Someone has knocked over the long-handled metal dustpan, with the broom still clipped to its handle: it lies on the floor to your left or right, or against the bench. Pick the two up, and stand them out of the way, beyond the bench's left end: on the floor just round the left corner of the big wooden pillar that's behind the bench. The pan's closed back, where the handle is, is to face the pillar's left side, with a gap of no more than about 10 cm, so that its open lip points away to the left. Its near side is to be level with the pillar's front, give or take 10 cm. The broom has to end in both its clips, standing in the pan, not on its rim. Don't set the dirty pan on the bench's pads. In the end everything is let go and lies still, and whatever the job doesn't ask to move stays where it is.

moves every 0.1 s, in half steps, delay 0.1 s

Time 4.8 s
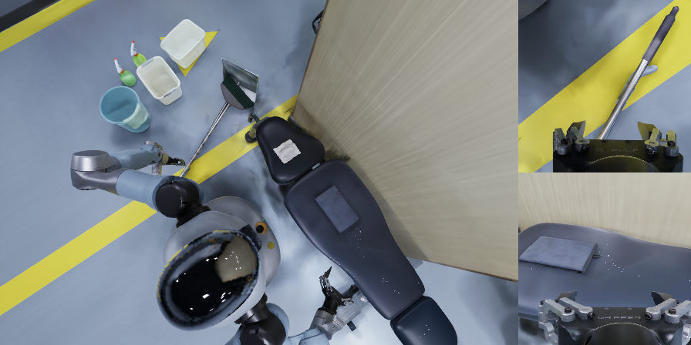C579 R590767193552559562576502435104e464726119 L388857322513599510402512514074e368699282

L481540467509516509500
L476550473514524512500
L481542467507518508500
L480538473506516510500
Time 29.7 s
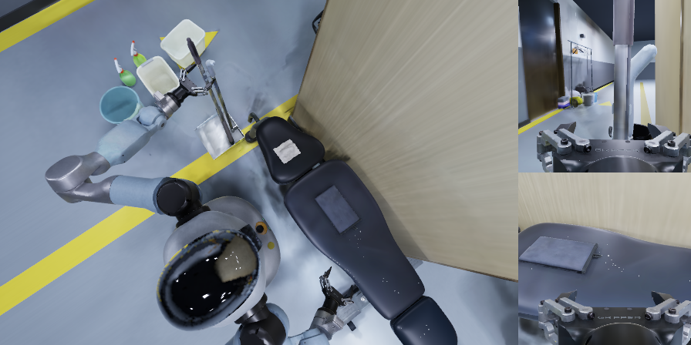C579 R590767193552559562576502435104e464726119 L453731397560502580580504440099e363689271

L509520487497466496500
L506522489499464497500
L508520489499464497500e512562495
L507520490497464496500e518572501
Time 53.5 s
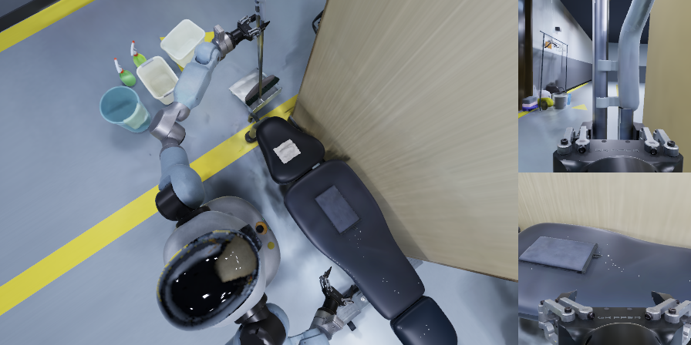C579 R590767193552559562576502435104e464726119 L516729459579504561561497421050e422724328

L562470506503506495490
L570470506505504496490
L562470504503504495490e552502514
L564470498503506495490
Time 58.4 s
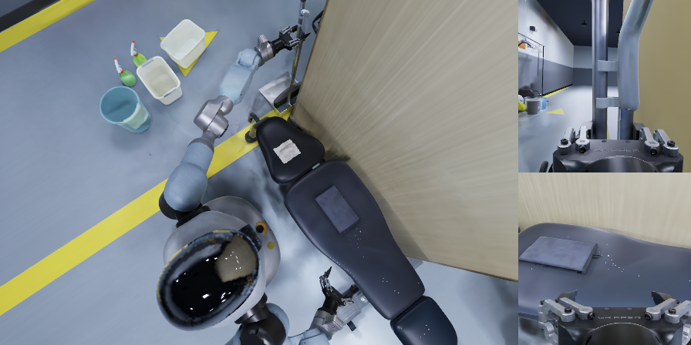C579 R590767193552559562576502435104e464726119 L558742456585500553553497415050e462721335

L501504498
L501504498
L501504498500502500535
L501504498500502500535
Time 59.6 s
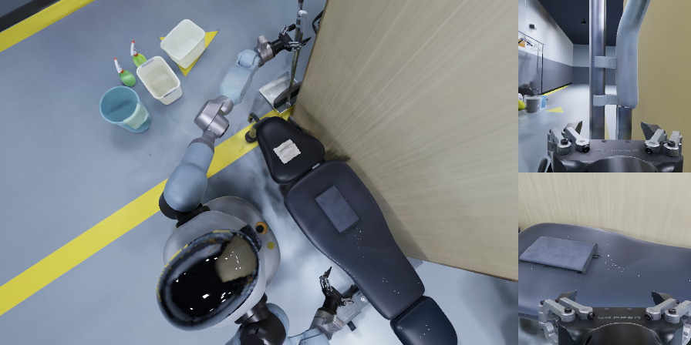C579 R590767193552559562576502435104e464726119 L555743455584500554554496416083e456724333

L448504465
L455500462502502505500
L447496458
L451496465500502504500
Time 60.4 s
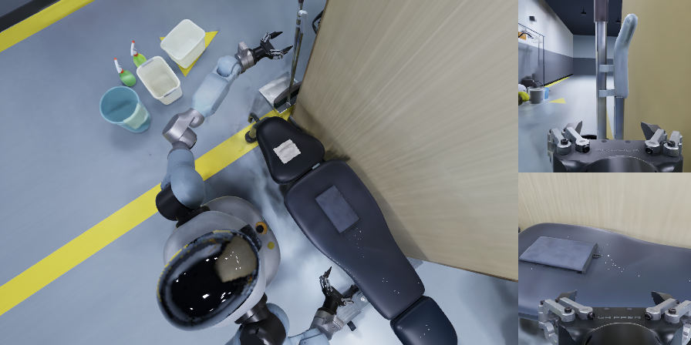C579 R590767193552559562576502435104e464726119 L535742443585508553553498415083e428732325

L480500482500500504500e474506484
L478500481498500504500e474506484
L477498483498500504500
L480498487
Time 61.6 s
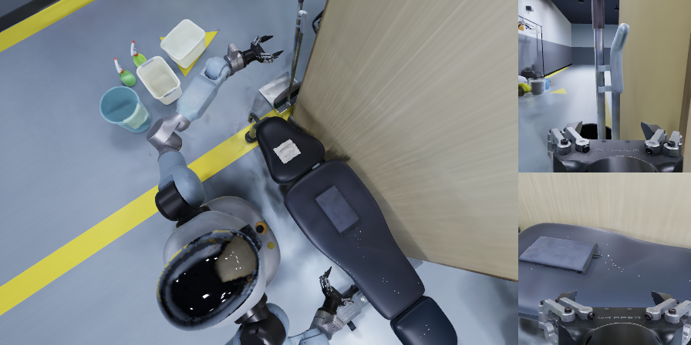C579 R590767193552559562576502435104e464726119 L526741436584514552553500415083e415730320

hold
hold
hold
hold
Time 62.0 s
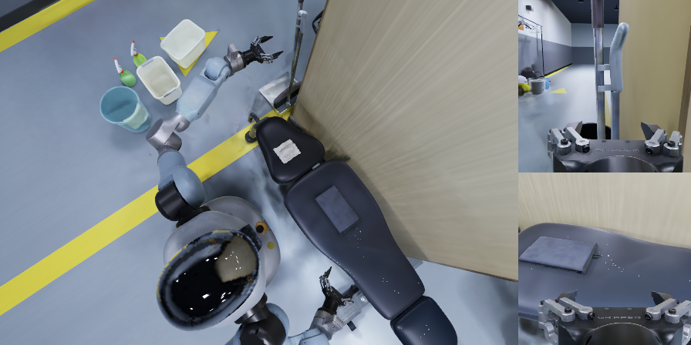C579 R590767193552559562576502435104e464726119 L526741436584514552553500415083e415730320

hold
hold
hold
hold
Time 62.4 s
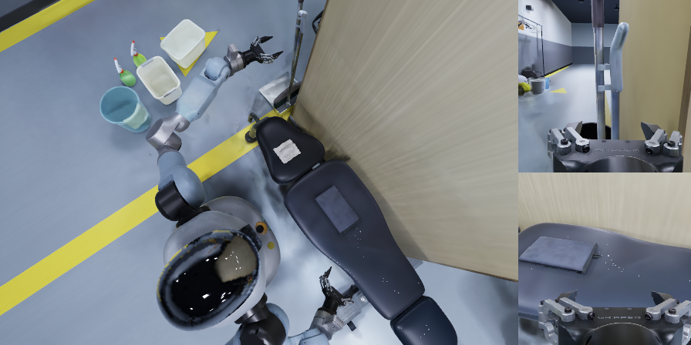C579 R590767193552559562576502435104e464726119 L526741436584514552553500415083e415730320

hold
hold
hold
hold
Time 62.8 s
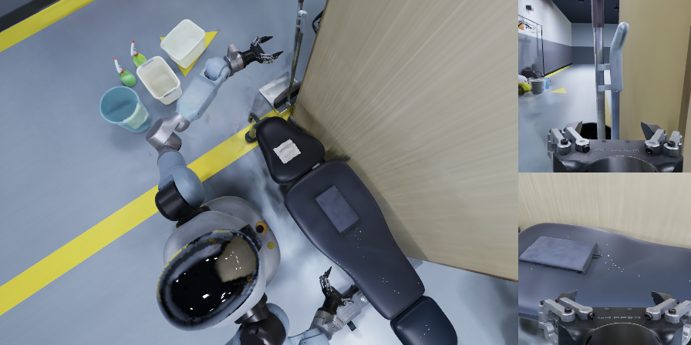C579 R590767193552559562576502435104e464726119 L526741436584514552553500415083e415730320

done
